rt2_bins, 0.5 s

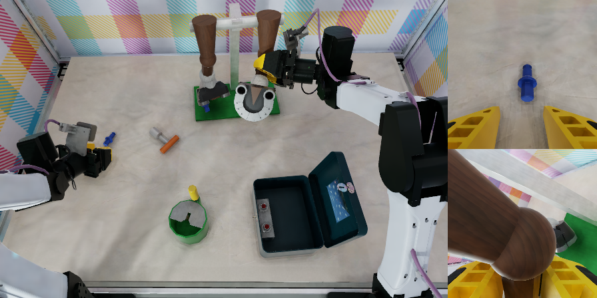R 528 -78 176, 28 95 -13, 39 -24 -89, 29. L 386 355 22, 77 -21 -60, -26 -97 0, 42. Camera 1 -3 701, 49 2 -87, 0 -100 -2

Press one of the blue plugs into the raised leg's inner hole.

0 128 128 128 128 128 128 255 136 126 119 129 128 128 141
